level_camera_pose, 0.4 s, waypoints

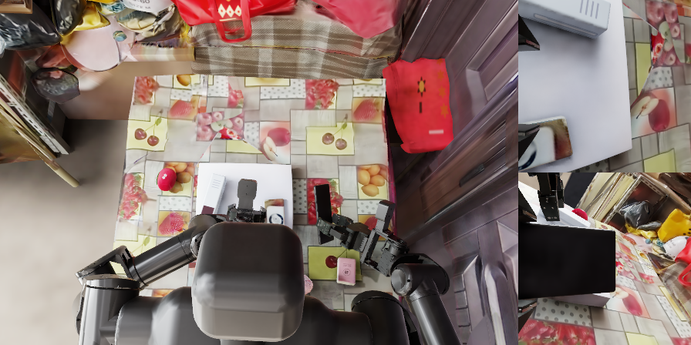R 194 1231 274, -73 41 55, 63 71 30, 75. L -29 1262 310, 6 85 53, 99 0 -11, 71. Camera 1380, 0 95 32, 100 0 0
R548808318427541555563571530075 L493815328506585553599500489071

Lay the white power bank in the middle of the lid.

R548808318427541555563571530034 L467815334513585551597500476073
